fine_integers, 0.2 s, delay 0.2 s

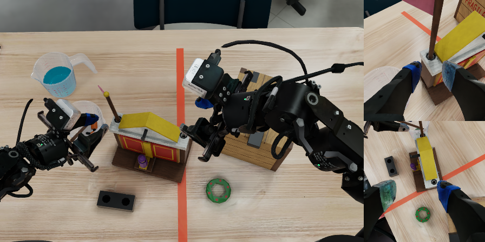R 279 -15 292, 30 63 -72, 89 -46 -4, 47. L 328 164 160, 64 -64 -43, -70 -72 3, 25. Camera 1 2 865, 43 0 -90, 0 -100 0
27881,-1533,29220,-22164,-13197,-8638,4719,32751,16391,16035,21816,-8553,13609,2468

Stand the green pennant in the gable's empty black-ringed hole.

27872,-1526,29216,-22172,-13190,-8641,4832,31950,17932,17298,24727,-7566,11195,2552
